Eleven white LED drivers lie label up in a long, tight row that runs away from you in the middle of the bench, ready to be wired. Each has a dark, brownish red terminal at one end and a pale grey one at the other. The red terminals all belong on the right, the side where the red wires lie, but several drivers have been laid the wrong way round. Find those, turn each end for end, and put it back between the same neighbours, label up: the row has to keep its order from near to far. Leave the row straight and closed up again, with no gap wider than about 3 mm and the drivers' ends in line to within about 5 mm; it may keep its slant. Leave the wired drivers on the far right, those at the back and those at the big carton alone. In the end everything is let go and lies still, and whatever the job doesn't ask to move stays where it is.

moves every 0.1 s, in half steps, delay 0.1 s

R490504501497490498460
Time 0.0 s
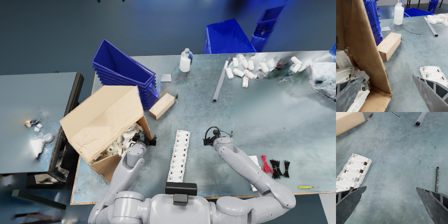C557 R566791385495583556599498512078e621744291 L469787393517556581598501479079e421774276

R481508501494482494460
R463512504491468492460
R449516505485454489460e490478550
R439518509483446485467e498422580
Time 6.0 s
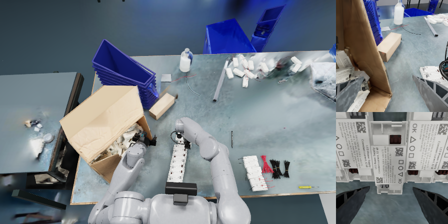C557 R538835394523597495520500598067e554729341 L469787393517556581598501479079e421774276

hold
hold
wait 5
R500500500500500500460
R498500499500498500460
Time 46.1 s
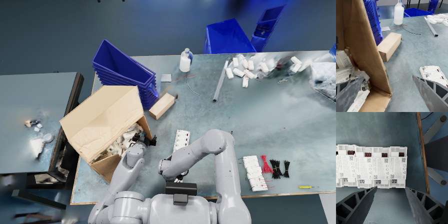C557 R503818332506600497483498402051e553700341 L469787393517556581598501479079e421774276

R500458639501504491519e470462487
R500474604501504494505e453462485
R501482577506500494500
R501494533
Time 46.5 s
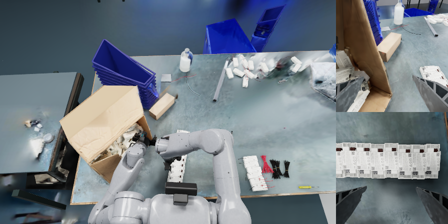C557 R503811354511599496481499402078e550693339 L469787393517556581598501479079e421774276

R502498513e489492496
Re490492497
hold
hold
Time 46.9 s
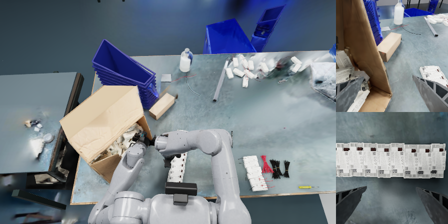C557 R503810357511599497481499402078e548692338 L469787393517556581598501479079e421774276

hold
hold
hold
hold
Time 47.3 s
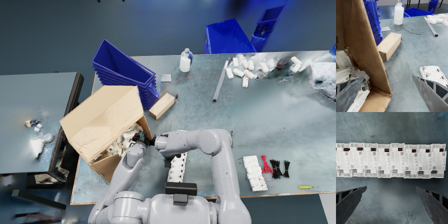C557 R503810357511599497481499402078e548692338 L469787393517556581598501479079e421774276

hold
hold
hold
hold
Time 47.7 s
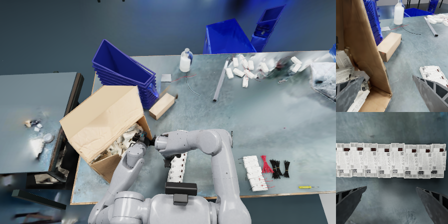C557 R503810357511599497481499402078e548692338 L469787393517556581598501479079e421774276

hold
hold
hold
hold
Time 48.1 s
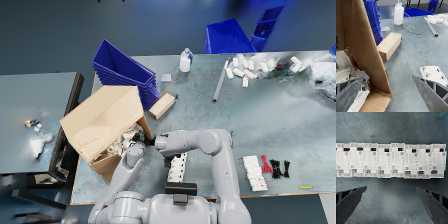C557 R503810357511599497481499402078e548692338 L469787393517556581598501479079e421774276

done
